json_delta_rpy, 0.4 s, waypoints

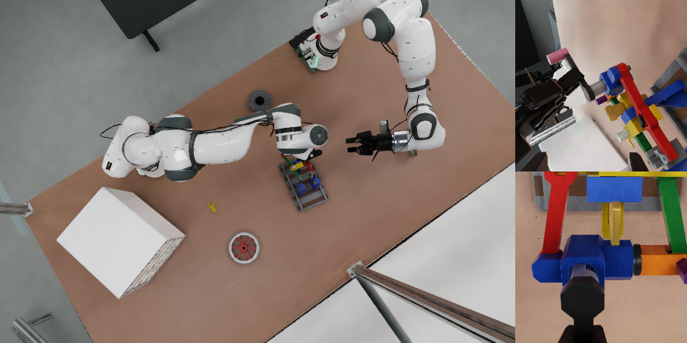R 314 97 170, -26 6 -96, -19 -98 -1, 12. L 477 254 237, -52 -77 -37, 54 4 -84, 56. Camera 547 -258 1466, -16 9 -98, 56 83 -1

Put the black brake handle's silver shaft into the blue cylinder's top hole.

{"right": {"position": {"x": 1.5, "y": 1.4, "z": -19.5}, "rotation": {"roll": -0.2, "pitch": -0.7, "yaw": 0.1}, "grip": 0.00}, "left": {"grip": 0.63}}
